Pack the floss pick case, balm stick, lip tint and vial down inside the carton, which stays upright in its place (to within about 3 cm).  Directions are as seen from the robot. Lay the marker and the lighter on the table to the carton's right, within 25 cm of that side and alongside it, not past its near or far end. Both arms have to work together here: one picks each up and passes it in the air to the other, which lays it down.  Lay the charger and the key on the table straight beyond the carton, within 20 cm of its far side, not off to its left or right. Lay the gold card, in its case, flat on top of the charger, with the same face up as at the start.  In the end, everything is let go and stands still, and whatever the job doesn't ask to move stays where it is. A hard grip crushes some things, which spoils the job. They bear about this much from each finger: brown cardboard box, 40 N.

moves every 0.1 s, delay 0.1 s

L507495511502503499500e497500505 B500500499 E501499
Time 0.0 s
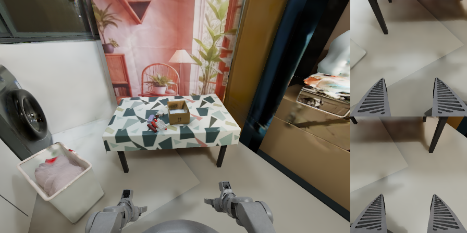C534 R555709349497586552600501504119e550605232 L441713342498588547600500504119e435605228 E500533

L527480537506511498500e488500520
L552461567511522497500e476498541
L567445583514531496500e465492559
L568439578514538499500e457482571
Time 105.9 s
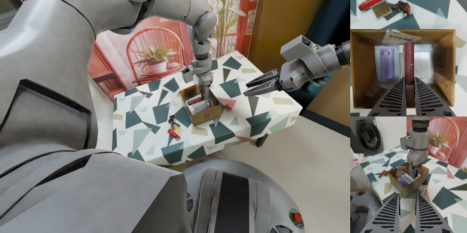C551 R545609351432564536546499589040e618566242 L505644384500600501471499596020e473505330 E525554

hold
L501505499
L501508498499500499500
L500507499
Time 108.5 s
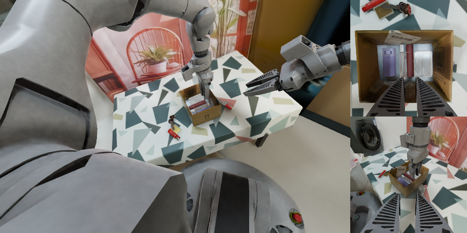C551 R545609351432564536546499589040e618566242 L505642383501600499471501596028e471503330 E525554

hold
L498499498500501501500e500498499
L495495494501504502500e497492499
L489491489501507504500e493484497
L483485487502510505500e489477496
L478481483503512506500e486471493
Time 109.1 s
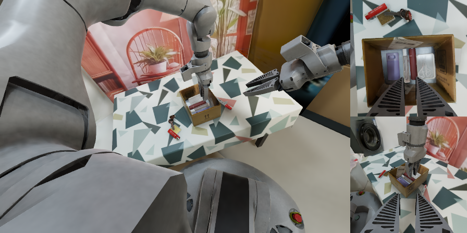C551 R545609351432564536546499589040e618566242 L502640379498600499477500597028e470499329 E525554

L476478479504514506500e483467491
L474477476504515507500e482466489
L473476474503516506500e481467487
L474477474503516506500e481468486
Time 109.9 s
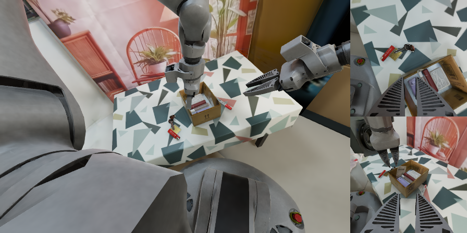C551 R545609351432564536546499589040e618566242 L484626357484598508515494599028e457477321 E525554

L496496498501503501500e497496497
L499498503
hold
hold
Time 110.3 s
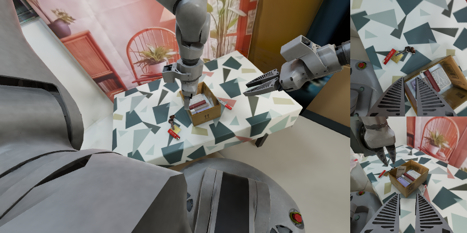C551 R545609351432564536546499589040e618566242 L482624356483598510519493598028e456475319 E525554

hold
hold
hold
hold
L492508498501504502500e501503502
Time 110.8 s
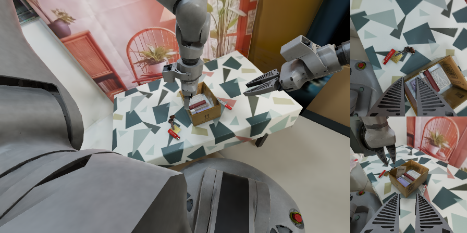C551 R545609351432564536546499589040e618566242 L482624356483598510519493598028e456475320 E525554

L475526490502513507500e506511507
L458547476502525512500e513521513
L456557459500534512500e517529516
L466555443497537508500e517532515
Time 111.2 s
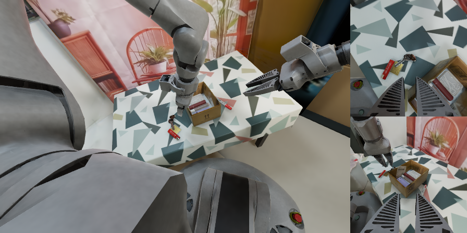C551 R545609351432564536546499589040e618566242 L471635352476595520543492590028e458480322 E525554

L479545437494532504500e515529512
L489529450493521501500e510520508
L495513475496509500500e504509503
L500504491
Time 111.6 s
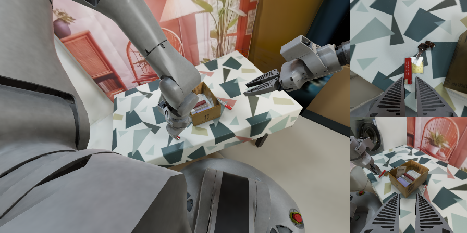C551 R545609351432564536546499589040e618566242 L463650334479595523573500569028e463489327 E525554

L501501496
L501501496
L501501497
L501501497
L500501497
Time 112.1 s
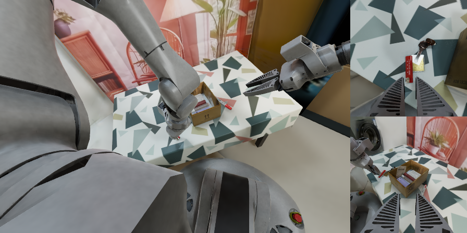C551 R545609351432564536546499589040e618566242 L464650333479595523574500568028e463489327 E525554

L500501498
hold
hold
hold
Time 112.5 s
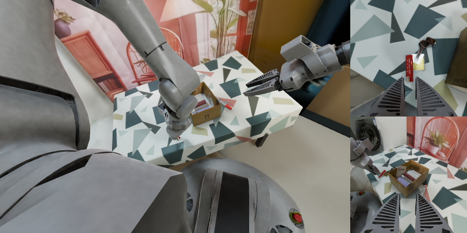C551 R545609351432564536546499589040e618566242 L464650333480595523574500568028e463489327 E525554

hold
L498504501500499501514
L498508502500499501514
L498510503500499500509
L498510503
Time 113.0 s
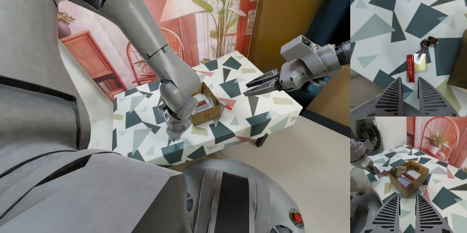C551 R545609351432564536546499589040e618566242 L463653333479595522573501569040e464491328 E525554

L499510504
L500509504
L501506503
L501505503e493508504
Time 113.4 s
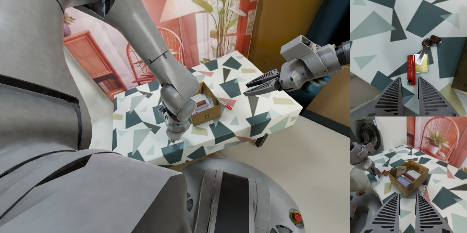C551 R545609351432564536546499589040e618566242 L462656333478595521572501569041e464494329 E525554

L501505504e492508504
L498503503500500500495
L499500503500500500495
L500499502501500501490
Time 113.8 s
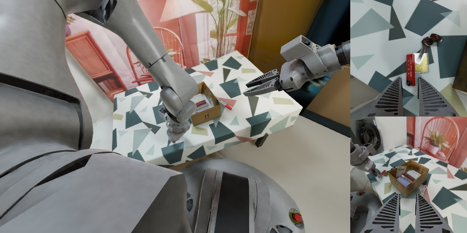C551 R545609351432564536546499589040e618566242 L462658333479595521573501568038e463497330 E525554

L501499503501500500490
L500499503501500500490
L500499503501500500490
L502499503500500500490
